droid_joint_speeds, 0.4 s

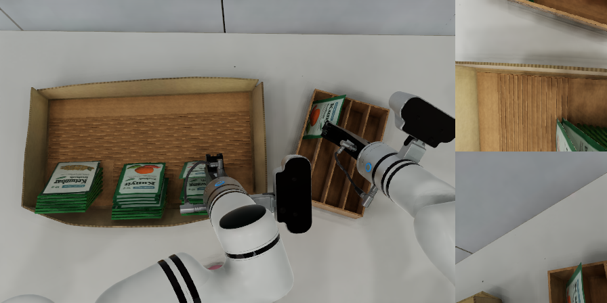R joints 37 113 -93 -54 -139 -45 209, 519 -149 70, 55 30 -78, -24 -83 -50, 5. L joints -81 -119 137 43 137 75 -165, 435 50 91, 38 20 -90, -92 -4 -39, 7. Camera 306 -3 863, 21 3 -98, 2 -100 -3

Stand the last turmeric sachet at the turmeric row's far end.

[-0.01, 0.01, -0.01, -0.02, -0.02, 0.00, 0.02, 1.00, 0.00, 0.00, 0.00, 0.00, 0.00, 0.00, 0.00, 0.90]
